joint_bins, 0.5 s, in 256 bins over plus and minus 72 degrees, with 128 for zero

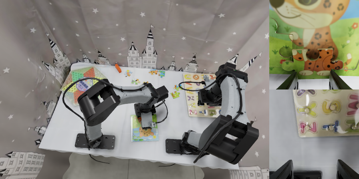R joints -22 75 62 -76 0 -22, 190 -306 135, 0 0 -100, 0 -100 0, 54. L joints -57 103 62 -54 0 110, 156 -9 23, -4 7 -100, -23 97 8, 38. Camera -120 20 827, 47 3 -88, 6 -100 0

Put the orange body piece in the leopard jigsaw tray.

128 128 128 128 128 128 143 128 129 127 129 128 133 89
